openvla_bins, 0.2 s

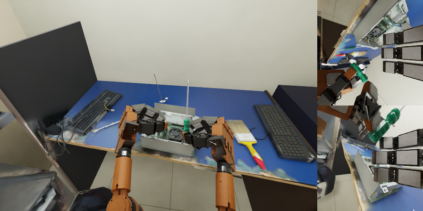R 111 114 602, -88 19 42, -45 -10 -89, 17, tips -134 -56 128, -131 -92 125, -90 -102 116, -69 -128 104. L 15 75 582, 96 23 18, -20 5 98, 48, tips -135 60 128, -143 115 128, -117 140 127, -92 164 116. Base. Camera 701, -1 -78 -62

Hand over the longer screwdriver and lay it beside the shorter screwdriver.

162 123 141 96 153 119 35 128 128 128 128 128 128 128 128 128 128 128 128 108 127 131 128 128 128 99 128 128 128 128 128 128 128 128 128 128 128 128 128 128 128
